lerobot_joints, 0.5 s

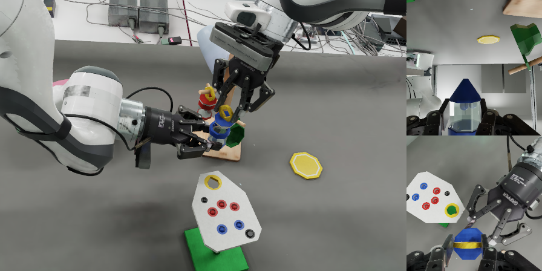R joints 71 17 -26 -99 33 111 -97, 356 14 299, -26 30 -92, 75 66 0, 38. L joints -22 14 -14 -137 -113 121 -27, 356 24 212, -5 -97 -24, 100 -5 -2, 40. Camera -116 197 787, 63 -19 -75, -13 -98 14
{"right_j1.pos": 71.1, "right_j2.pos": 17.3, "right_j3.pos": -26.3, "right_j4.pos": -98.7, "right_j5.pos": 33.4, "right_j6.pos": 111.0, "right_j7.pos": -97.1, "right_grip.pos": 44, "left_j1.pos": -22.3, "left_j2.pos": 14.1, "left_j3.pos": -13.7, "left_j4.pos": -136.8, "left_j5.pos": -112.6, "left_j6.pos": 120.8, "left_j7.pos": -26.7, "left_grip.pos": 47}

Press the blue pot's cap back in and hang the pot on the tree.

{"right_j1.pos": 68.5, "right_j2.pos": 18.0, "right_j3.pos": -24.4, "right_j4.pos": -98.2, "right_j5.pos": 35.2, "right_j6.pos": 110.6, "right_j7.pos": -99.8, "right_grip.pos": 0, "left_j1.pos": -22.3, "left_j2.pos": 14.1, "left_j3.pos": -13.7, "left_j4.pos": -136.8, "left_j5.pos": -112.6, "left_j6.pos": 120.8, "left_j7.pos": -26.6, "left_grip.pos": 1}
